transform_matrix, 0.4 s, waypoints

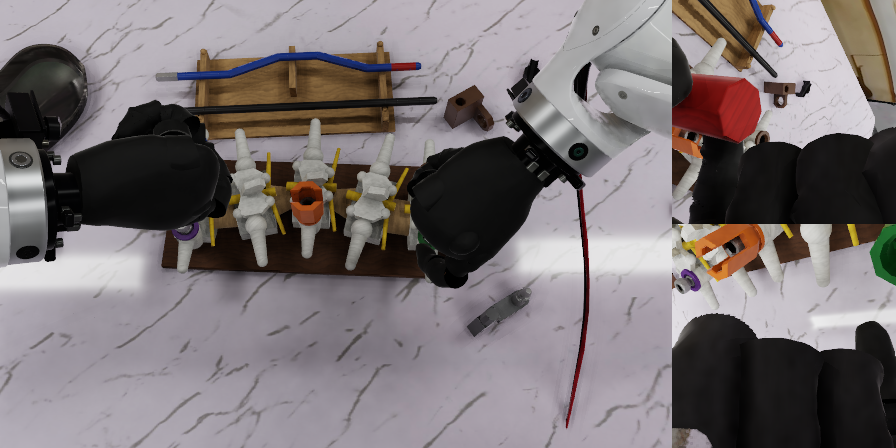R 359 -95 137, 10 -1 -99, 46 -89 6, 43, tips -26 -113 211, -14 -165 206, -24 -125 103, -9 -127 94, 10 -120 89. L 404 139 213, 61 10 -79, 7 -100 -6, 20, tips -1 146 194, 2 164 186, -15 136 94, 0 135 82, 16 127 79. Camera 151 -2 700, 35 2 -93, 0 -100 -2
right matrix: 0.882 0.460 0.100 0.359 0.464 -0.886 -0.012 -0.095 0.083 0.057 -0.995 0.137; gripper: 0.043; thumb: -0.026 -0.113 0.211; index: -0.014 -0.165 0.206; middle: -0.024 -0.125 0.103; ring: -0.009 -0.127 0.094; little: 0.010 -0.120 0.089
left matrix: 0.791 0.075 0.607 0.404 0.021 -0.995 0.096 0.139 0.611 -0.063 -0.789 0.213; gripper: 0.020; thumb: -0.001 0.146 0.194; index: 0.002 0.164 0.186; middle: -0.015 0.136 0.094; ring: 0.000 0.135 0.082; little: 0.016 0.127 0.079

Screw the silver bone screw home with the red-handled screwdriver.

right matrix: 0.883 0.461 0.093 0.358 0.464 -0.886 -0.016 -0.105 0.075 0.057 -0.996 0.118; gripper: 0.045; thumb: -0.024 -0.114 0.211; index: -0.013 -0.164 0.205
left matrix: 0.628 0.622 0.468 0.405 0.465 -0.782 0.416 0.070 0.624 -0.044 -0.780 0.226; gripper: 0.001; thumb: -0.002 0.145 0.194
